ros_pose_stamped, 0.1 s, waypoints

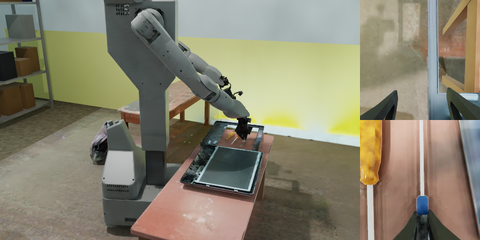R 577 125 28, 17 39 -91, 92 -39 1, 13. L 523 474 128, 42 -9 -90, -23 -97 -1, 57. Base. Camera 327 -1916 893, -8 94 -34, 100 9 0
right_pose: {position: {x: 0.5771, y: 0.1247, z: 0.0278}, orientation: {x: -0.814, y: -0.539, z: -0.182, w: 0.117}}
right_gripper: {position: 0.0128}
left_pose: {position: {x: 0.5234, y: 0.4744, z: 0.1276}, orientation: {x: 0.969, y: -0.114, z: 0.220, w: 0.021}}
left_gripper: {position: 0.0574}
base: {forward: 0.0000, left: 0.0000, turn_left: 0.000}

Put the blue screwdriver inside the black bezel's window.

right_pose: {position: {x: 0.5761, y: 0.1255, z: 0.0261}, orientation: {x: -0.814, y: -0.539, z: -0.182, w: 0.117}}
right_gripper: {position: 0.0000}
left_pose: {position: {x: 0.5238, y: 0.4747, z: 0.1277}, orientation: {x: 0.968, y: -0.115, z: 0.221, w: 0.025}}
left_gripper: {position: 0.0575}
base: {forward: 0.0001, left: -0.0001, turn_left: 0.000}
